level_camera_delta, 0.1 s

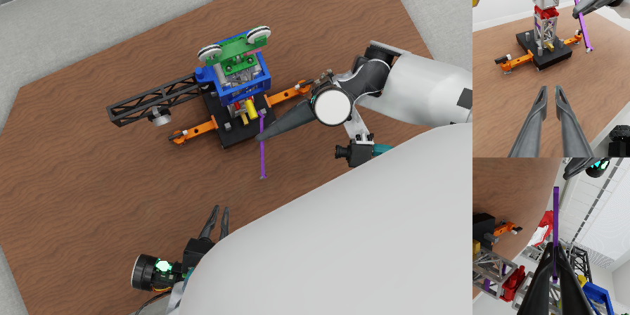R 40 678 144, -84 32 -44, -13 -90 -42, 3. L -19 700 49, 22 34 91, 97 -7 -21, 9. Camera 817, 0 99 17, 100 0 0

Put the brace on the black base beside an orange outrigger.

R508496508516490497497 L506505503502501501499
